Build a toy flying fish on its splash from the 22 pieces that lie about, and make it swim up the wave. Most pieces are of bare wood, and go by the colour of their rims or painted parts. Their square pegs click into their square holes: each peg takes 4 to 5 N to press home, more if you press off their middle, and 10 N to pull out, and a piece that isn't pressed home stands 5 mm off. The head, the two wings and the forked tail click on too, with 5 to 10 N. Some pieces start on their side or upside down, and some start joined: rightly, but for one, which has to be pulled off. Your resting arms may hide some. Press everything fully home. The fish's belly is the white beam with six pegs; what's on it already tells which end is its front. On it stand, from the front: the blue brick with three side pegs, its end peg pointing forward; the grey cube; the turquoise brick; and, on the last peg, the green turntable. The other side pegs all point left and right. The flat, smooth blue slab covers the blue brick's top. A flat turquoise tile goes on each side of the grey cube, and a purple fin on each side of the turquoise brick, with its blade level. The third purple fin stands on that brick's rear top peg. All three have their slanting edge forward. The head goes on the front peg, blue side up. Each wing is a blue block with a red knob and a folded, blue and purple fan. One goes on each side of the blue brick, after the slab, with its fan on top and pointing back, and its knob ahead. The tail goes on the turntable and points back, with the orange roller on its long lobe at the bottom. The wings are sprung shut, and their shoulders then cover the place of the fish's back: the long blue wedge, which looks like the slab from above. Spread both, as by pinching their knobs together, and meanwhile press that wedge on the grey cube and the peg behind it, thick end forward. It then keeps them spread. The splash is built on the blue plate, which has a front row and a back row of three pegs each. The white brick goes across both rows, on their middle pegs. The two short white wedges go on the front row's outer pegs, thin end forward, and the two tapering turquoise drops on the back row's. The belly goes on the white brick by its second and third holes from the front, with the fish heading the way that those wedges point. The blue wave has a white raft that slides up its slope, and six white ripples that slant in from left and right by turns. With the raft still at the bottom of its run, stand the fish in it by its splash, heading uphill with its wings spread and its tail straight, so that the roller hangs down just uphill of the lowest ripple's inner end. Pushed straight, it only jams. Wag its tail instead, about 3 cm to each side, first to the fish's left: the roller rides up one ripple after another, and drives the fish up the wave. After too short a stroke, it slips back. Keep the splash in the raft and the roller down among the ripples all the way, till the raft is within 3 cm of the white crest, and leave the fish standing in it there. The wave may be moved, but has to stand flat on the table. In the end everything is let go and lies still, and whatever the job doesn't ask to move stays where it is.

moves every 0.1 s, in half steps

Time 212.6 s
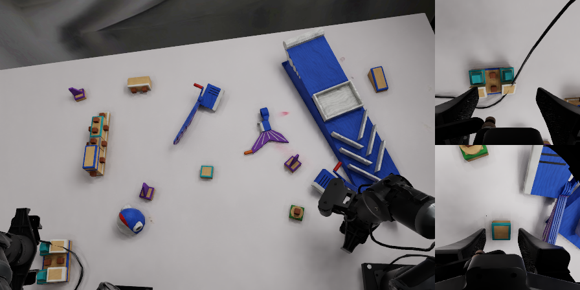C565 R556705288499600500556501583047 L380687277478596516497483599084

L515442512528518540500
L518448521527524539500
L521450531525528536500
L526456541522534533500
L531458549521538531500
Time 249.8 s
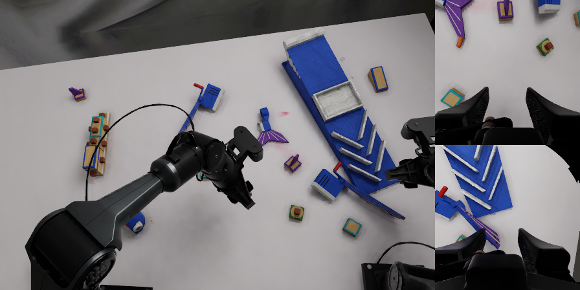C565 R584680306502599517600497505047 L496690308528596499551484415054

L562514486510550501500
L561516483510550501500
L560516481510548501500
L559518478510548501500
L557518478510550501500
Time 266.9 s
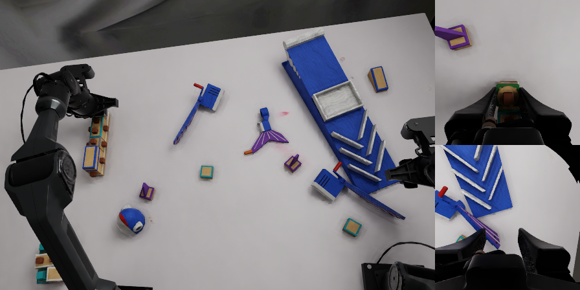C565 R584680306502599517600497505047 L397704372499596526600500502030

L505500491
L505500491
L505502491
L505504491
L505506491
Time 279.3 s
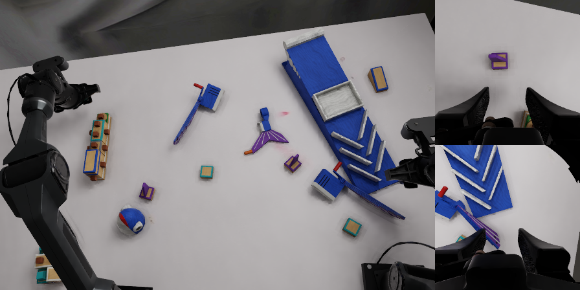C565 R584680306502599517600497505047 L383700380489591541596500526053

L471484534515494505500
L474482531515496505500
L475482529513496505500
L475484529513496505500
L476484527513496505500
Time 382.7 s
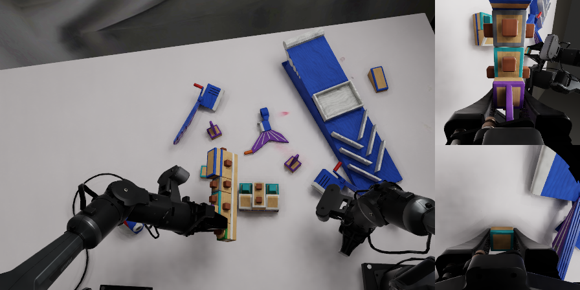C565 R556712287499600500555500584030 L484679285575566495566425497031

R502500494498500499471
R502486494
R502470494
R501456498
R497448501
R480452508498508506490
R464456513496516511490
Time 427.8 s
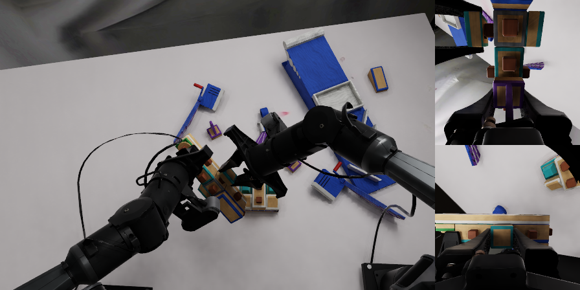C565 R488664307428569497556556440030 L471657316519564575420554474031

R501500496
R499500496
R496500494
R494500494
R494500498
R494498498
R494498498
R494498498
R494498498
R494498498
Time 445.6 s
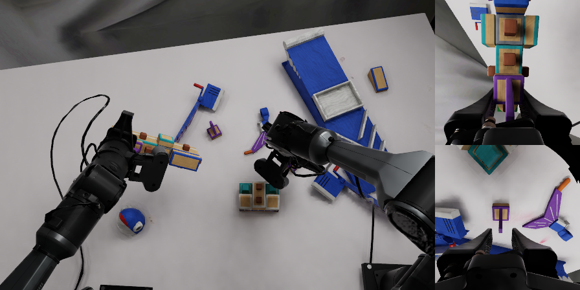C565 R528697329520596520432499573028 L436657326487572568458559431031

R499528485492502499500
R501534490492502499500
R504536495494502500500
R503534497
R503532497
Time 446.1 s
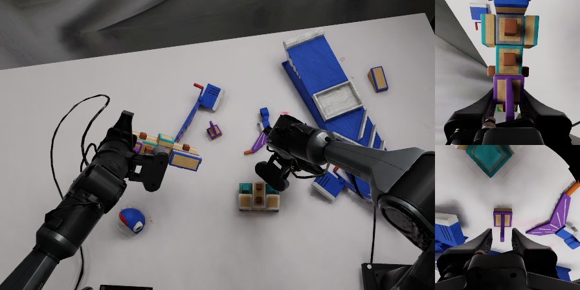C565 R529702329520596518432501573028 L436657326487572568458559431031

R503530497
R503530497
R504524495
R505522498
R506524500
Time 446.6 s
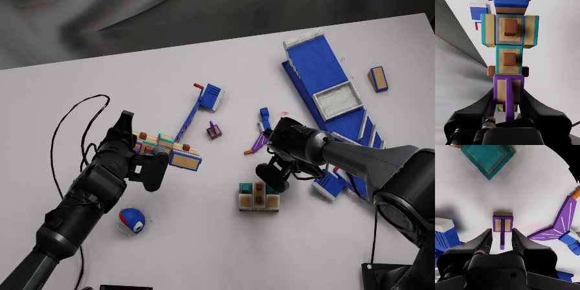C565 R529705329519597517432501573028 L436657326487572568458559431031

R506524500
R505522498
R503518497
R503514497
R503512497
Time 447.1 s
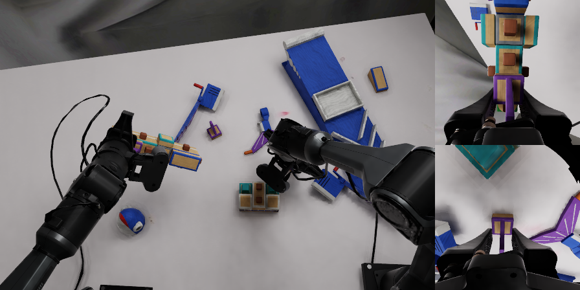C565 R529707329519597517431501573028 L436657326487572568458558431031

R504510495
R504510495
R503508497
R503508497
R503508497
R503506497
R503508497
R503508497
R503508497
R503508497
R503508497
R503506497
R503506497
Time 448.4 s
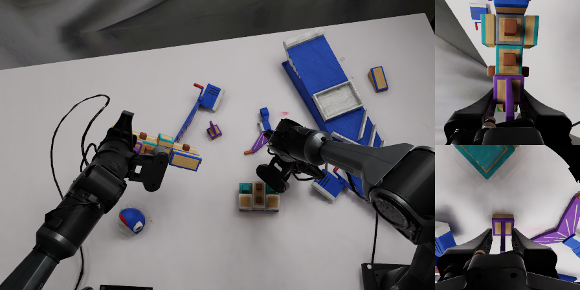C565 R529707329519597517432501573028 L436657326487572568458558431031

R503506497499502497472
R503506497499502497472
R504506495499502497486
R502506494
R502506494
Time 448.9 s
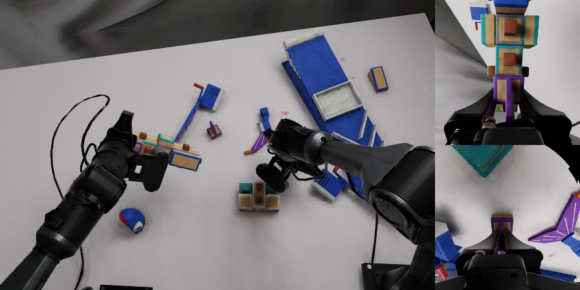C565 R529707330519597518432500574005 L436657326487572568458558431031

R502506494
R502492494 L506502496498494495490
R502476494 L513504492494490487490
R502462494 L524508485487482476490
R499450496 L538508484486480468490
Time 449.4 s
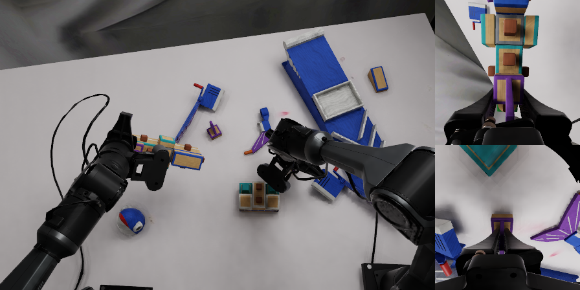C565 R530707329521596517433502574005 L437658324487575565465558427031

R500450494498506506496 L545508482484476462490
R501456490496514511496 L545508480484476462490
R509458480492526516496 L545508480482476462490
R514458473488536521496 L545508480482476462490
R511456468488540523496 L547508481482476462490
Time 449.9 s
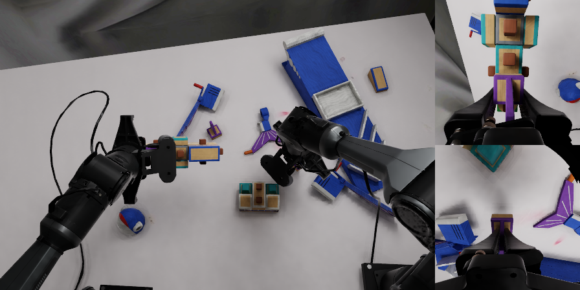C565 R532699327516598512442500581005 L444660320496584554494553416031

R508458465488542523496 L547508481482474460490
R505460461486542523496 L547508481482474460490
R501460462485542524496 L549506481482476460490
R494460462485542524496 L549506481484476461490
R490458463485542524496 L546506482484474461490
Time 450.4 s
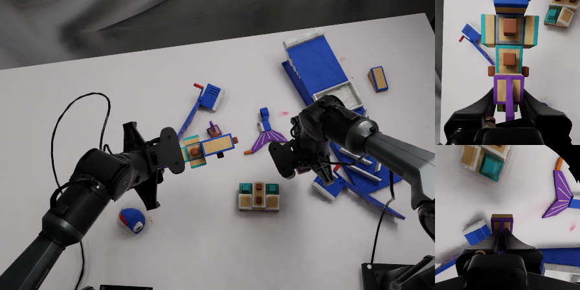C565 R533692321501600500470500596005 L454663315512590542525538411031

R486458461485544524496 L545506482482474462490
R484458462485544524496 L546506482482474460490
R481458464487542525496 L546508482482474460490
R479458463486542527496 L545508482482474460490
R477458464486542527496 L544508484484474461490
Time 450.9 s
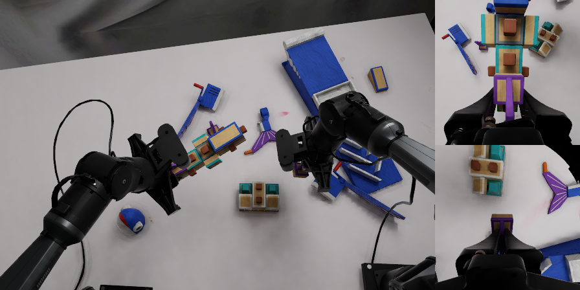C565 R531686315484599494500506600005 L462666309528590533549516414031

R474458465484542526496 L545506486484474461490
R472458465484542526496 L545504486485474459490
R470456464486542527496 L545502486487472459490
R470456464486542527496 L545502486487472459490
R470456466487542525496 L544498488487472459490
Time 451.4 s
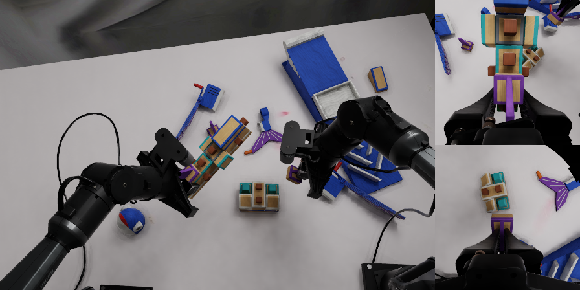C565 R527679310467594493528517594005 L470669305544586527566490425031

R469456468487542525496 L544494488487472457490
R468454470486542527496 L544494488489472458490
R468454472488542528496 L543494487489472460490
R465454473488542528496 L543494486489474460490
R462454474488542528496 L546494484489474460490
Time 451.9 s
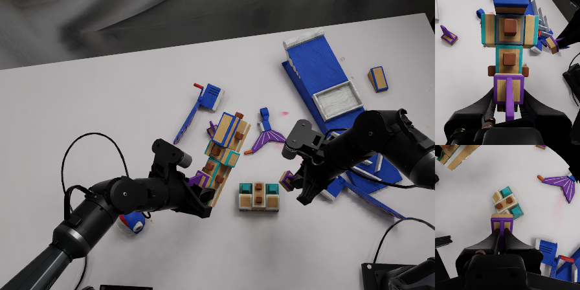C565 R522673304454588495549530582005 L478671301558577528573466441031

R459454477490542528496 L546494484489474460490
R455454476490542528496 L537492490492480468490
R452452475490542528496 L528490493497486473490
R449452476490544528496 L518488498503492484490
R447452477490544528496 L510488501507498492490
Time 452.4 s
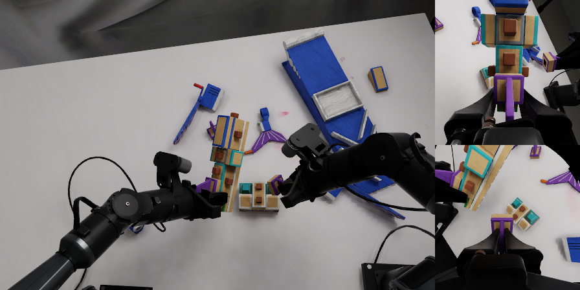C565 R514666299440580506567546558005 L484672299568566531572445458031

R442452479490544528496 L506488502508502496490
R441452481490542528496 L504488501507502498490
R456460487495530521496 L502488501507502498490
R463466491498522516496 L502490501506502500490
R465472492499518515496 L502490501506502500490
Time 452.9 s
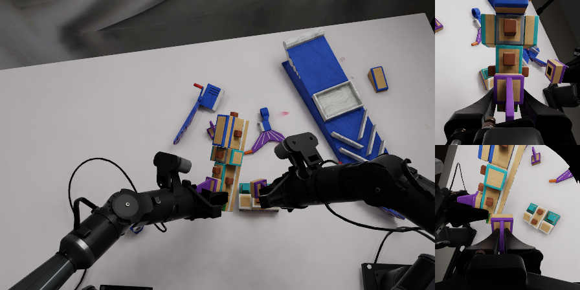C565 R505661296433573516572558538005 L485672299569566531572444458031

R464472494499518515496 L502490501507502498490
R470474496500516513496 L504490501507504498490
R474476495500514513496 L504490501508504501490
R480478497503508510496 L502490501506504500490
R483482500504504508496 L502490501506504500490
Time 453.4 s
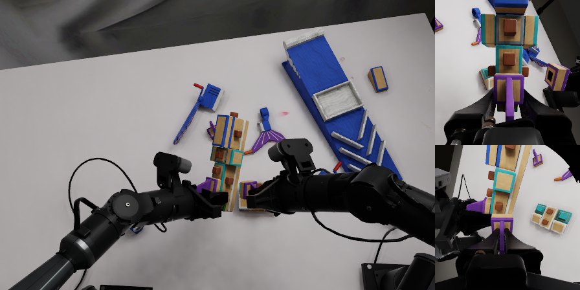C565 R500660295432570522573563529005 L485672299569566531572445458031

R483488505504502506496 L502488501507504498490
R481492506502502505496 L504488501507504498490
R479494505 L502490501506504500490
R483492505 L502490501506504500490
R489488502502498505496 L502488501507502498490
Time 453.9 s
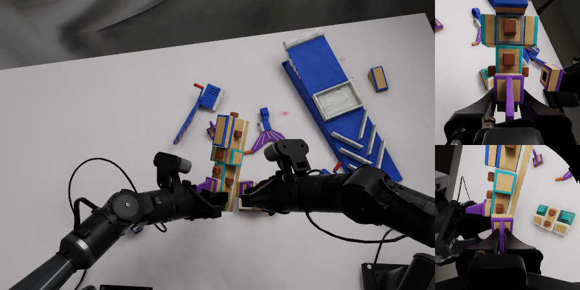C565 R498661295432569523573563527005 L485672299569566531572445458031

R490484503504498506496 L502488501507502498490
R491484501505498504496 L502490501506504500490
R491484501504498506496 L502490501506502500490
R491484501 L504490501507502498490
R491486501 L504490501507504498490
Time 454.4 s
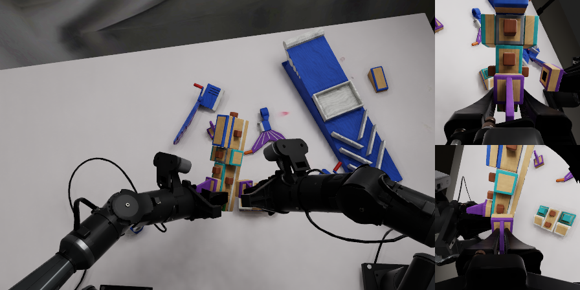C565 R498661296431569523573563528005 L485672299569566531572445458031

R491486501 L504490501506504500490
R492486499 L502490501506504500490
R492486499 L502490501506502500490
R494488500 L502490501506504500490
R494488500 L502490501506504500490
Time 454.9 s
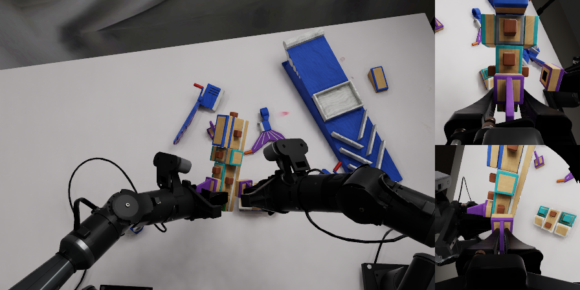C565 R498660296431569523572563528005 L485672299569566531572445458031

R494488500 L504490501507504498490
R492488499 L504490501507504498490
R492488499 L504490501506504500490
R492488499 L502490501506504500490
R494488500 L502490501504502499490
R494488500 L502490501506504500490
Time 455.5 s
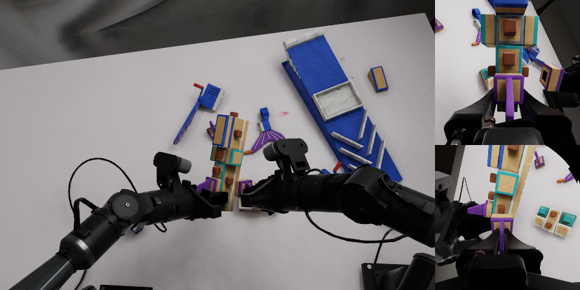C565 R498660296431568523572563528005 L485672299569566532572445458031

R494488500 L502490501506504500490
R494490500 L504490501507504498490
R494488500 L504490501507504498490
R496488501 L504490501506504500490
R496490501 L502490501506504500490
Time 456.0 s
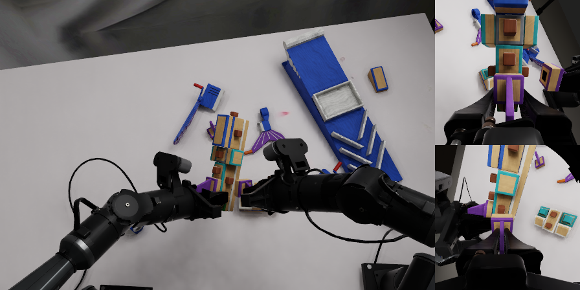C565 R498660296431568523572563528005 L485672299569565532572445458031

R496490501 L502490501506502500490
R494490500 L502490501506504500490
R494490500 L502490501506504500490
R494490500 L504490501506504500490
R496490501 L504490501507504498490
R494490504493502508496 L504490501507504498490
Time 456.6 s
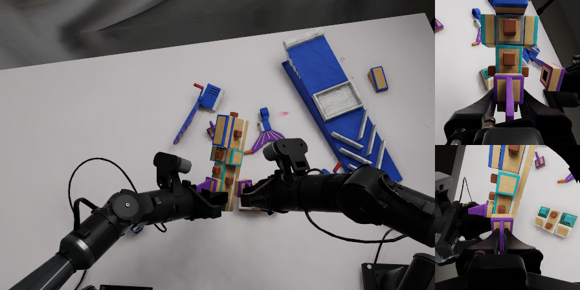C565 R497660296430568523572564528005 L485672299569565532572445458031

R494494506483506511496 L504490501506504500490
R493496508478508515496 L502490501506504500490
R492498506473508516496 L502490501504502499490
R494498500481502510496 L502490501506502500490
R496500494490500505496 L502490501506504500490
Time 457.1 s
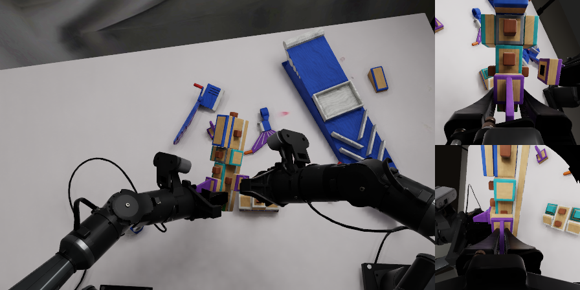C565 R496659298425564520567573515005 L484672299569566531572445458031

R498500493 L504490501507504498490
R500500494 L504490501507504498490
R500500494 L504490501506504500490
R500500494 L502490501506504500490
R500500494 L502490501506504500490
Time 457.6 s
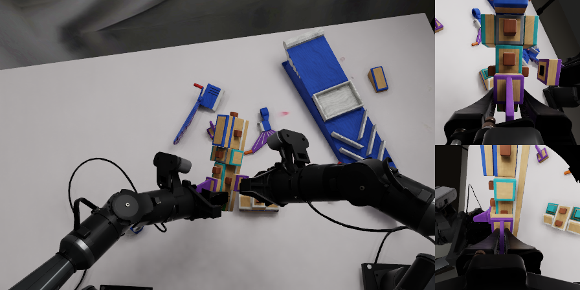C565 R496659298425564519566573515005 L485672299569565532572445458031

R500500494 L502490501506504500490
R500500494 L502490501506504500490
R499500496 L504490501506504500490
L504490501507504498490
L504490501507504498490
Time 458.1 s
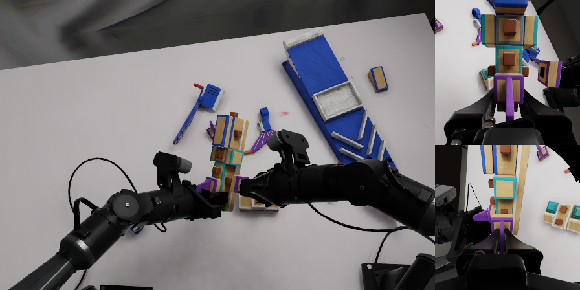C565 R496659297425564518566573514005 L485672299569566532572445458031

L502490501506504500490
L502490501504502499490
L502490501
L502490501506502500490
L504490501506504500490
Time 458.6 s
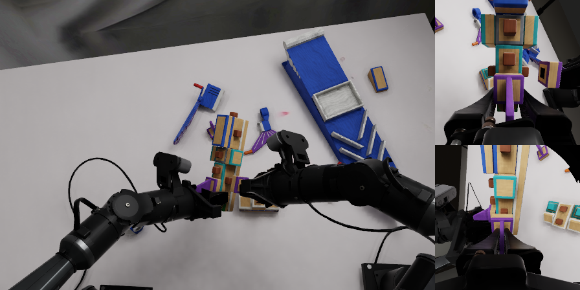C565 R496659297425564518566573515005 L484672299569566531572445459031

L504490501507504498490
L504488501507504498490
R499504502 L504490501506504500490
R498510506499502502496 L502490501506504500490
R495512509 L502490501506504500490
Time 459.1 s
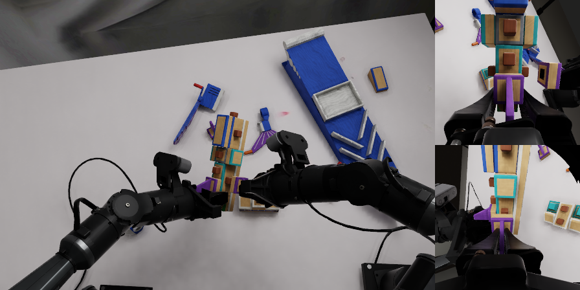C565 R496660297425564517566574515005 L485672299569566532572445458031

R492514512 L504490501507504498490
R488512515 L504490501507504498490
R491508514 L502490501506504500490
R494504511 L502490501506504500490
R497500509 L502490501506502500490
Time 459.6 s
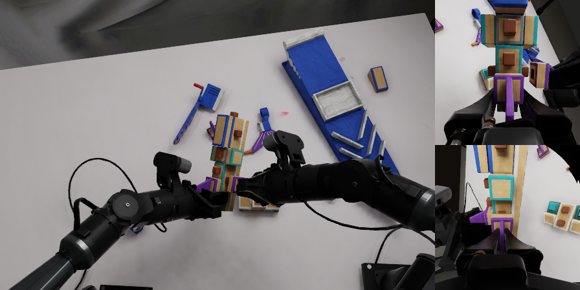C565 R494662298425564517566574513005 L485672299569565532572445458031

R497500508 L502490501506504500490
R497500508 L502490501506504500490
R497500508 L504490501506504500490
R497500508 L504490501507504498490
R497500508 L504490501507504498490
R498498506 L502490501506504500490
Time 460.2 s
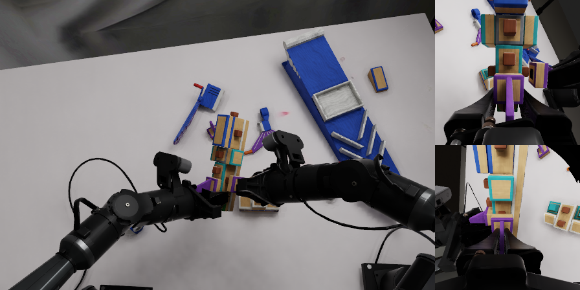C565 R494662298425564517566574513005 L485672299569565532572445458031

R500498506 L502490501506502500490
R499500504 L502490501
R499500504 L502490501506504500490
R499500504 L502490501506504500490
L504490501506504500490
L504490501507504498490
L504490501507504498490
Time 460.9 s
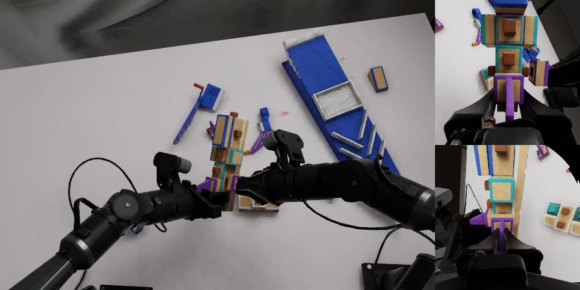C565 R494662299425564518566574513005 L485672299569566532572445458031

L504490501506504500490
L502490501506504500490
L502490501504502499490
L502490501506504500490
L502490501506504500490
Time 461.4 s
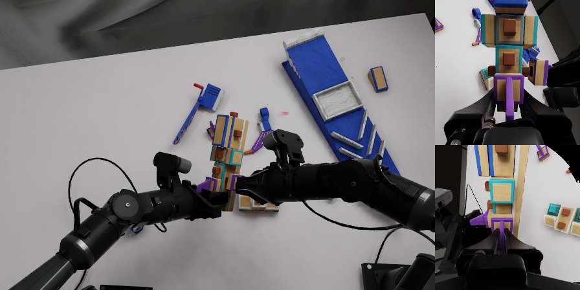C565 R494662299425563519566574514005 L485672299569566532572445458031

L504490501507504498490
L504490501507504498490
R497502501500498500496 L502490501506504500490
R494504504498496499496 L502490501506504500490
R494504504 L502490501504502499490
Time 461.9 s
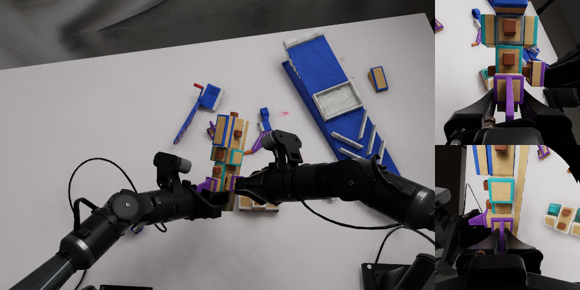C565 R493663299425564518566574514005 L485672299569566532572445458031

R492502504 L502490501506504500490
R492500504 L504490499507504498490
R492500506 L504488499507504498490
R492498506 L504486499507506498490
R494496504 L506484500507506498490
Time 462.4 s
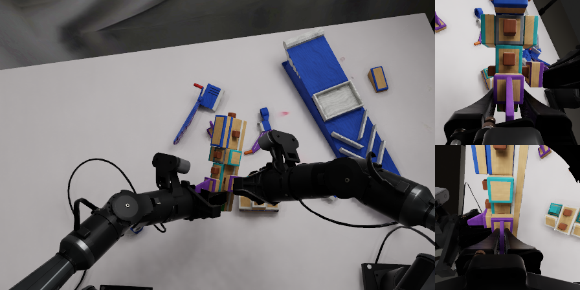C565 R493664299425564517566574514005 L484673299568566532573445459031

R496494505 L508484501507506498490
R496494505 L508484501507506498490
R496494505 L508484501507506498490
R496494505 L508484501507506498490
R498494506 L508484501507506498490
R498494506 L508484501507506498490
R497496503 L509484499507506498490
R497496501 L507486498507506498490
R497496501 L507488498507506498490
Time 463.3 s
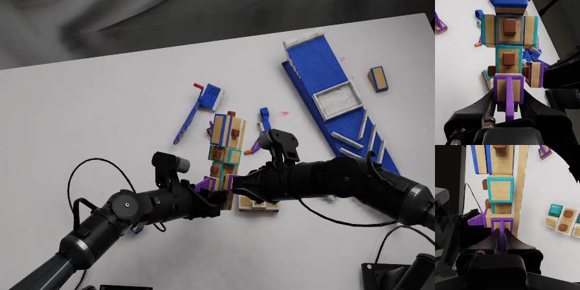C565 R492663300425564517566574514005 L484672300568566533573446459031

L508488496505506498490
L508488496503504497490
L508488494
L508488494
L508488494
L508488494
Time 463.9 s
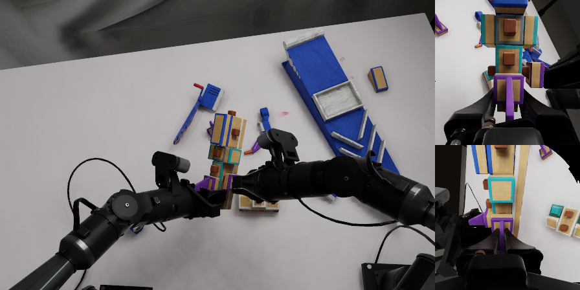C565 R492663300425564517566574514005 L484672300567566533573447458031

L508488494
L508488494
L508488494
R506498500502502501496 L508490494
R511496500506502502496 L508490494
R510496501 L508490494
R510498501 L506490494
R507500505 L506492494
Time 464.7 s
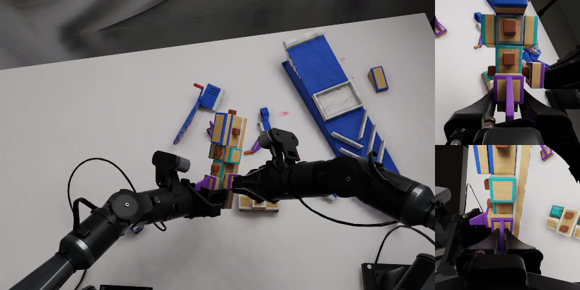C565 R492662300424563517565574516005 L484672300568565534573446457031

R504502506 L506492494
R504502506 L505494493
R502504507 L505494493
R501504504 L505494493
R501506504 L505494493
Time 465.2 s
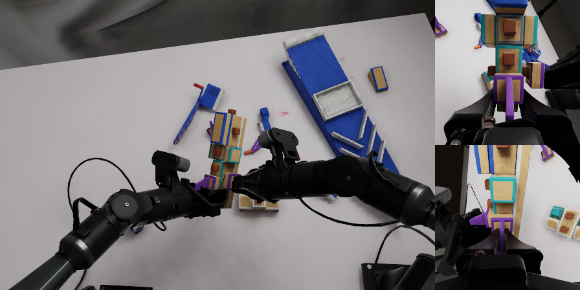C565 R492662300424563517565574516005 L484671300568565534573446457031

R501506504 L505494493
R502506505 L506494494
R502506505 L507494492
R502506505 L505494491
R502506505 L505494493
R502506505 L506494494
R504506506 L507494492
R504506506 L505494491
R502506505 L505494491
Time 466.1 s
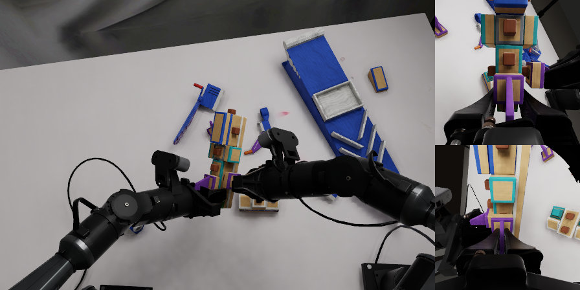C565 R492662300424562518565575516005 L484671300568565534573446457031

R503506503 L507494492
R502506505 L507494492
R502506505 L507494492
R503506503 L507494492
R508504503 L505494491
R512500502 L505494491
R513500505 L505496491
R511502504 L505496491
R511504506 L505496491
R508504507 L505496493
R506504506
R504506508
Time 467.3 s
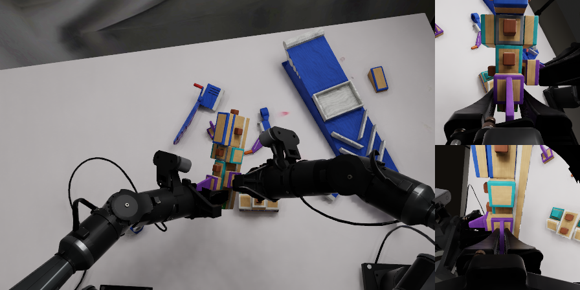C565 R493662301424562518564575516005 L485670299569564533572446456031

R502508505
R502508505
R502506505
R503506503
R503506503
R502506505
R502506505
R503506503
R504506506
R504506506
R504506506
R504506506
R504506506
R504506506
R504506506
R502506505 L503498497
R502508507501504496496 L506496494500502500490
R500508506 L509494493
